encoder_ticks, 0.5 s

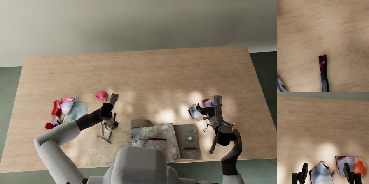R joints -17 39 16 -119 42 48 -1, 465 -349 194, 83 10 -55, 14 -99 2, 71. L joints -60 45 88 -92 -138 45 64, 378 198 12, 0 -1 -100, -13 -99 0, 25. Camera -5 0 1304, 44 3 -90, 4 -100 -1
1850,2493,2232,689,2528,2595,2042,71,1365,2560,3050,1005,473,2556,2774,25

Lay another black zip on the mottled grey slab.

1850,2493,2232,689,2528,2595,2042,71,1372,2555,3051,1011,487,2552,2766,0
